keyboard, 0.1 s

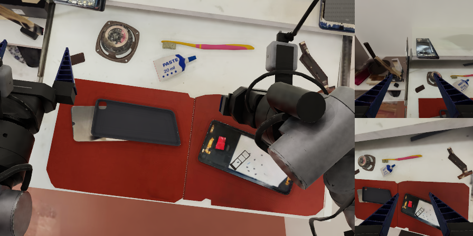R 124 865 172, -18 90 40, 97 23 -7, 76. L -235 815 249, 14 29 95, 99 -3 -14, 103. Camera 962, 0 99 16, 100 0 0

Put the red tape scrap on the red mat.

R> a10 f13 s14 k6 e2 l2 x13
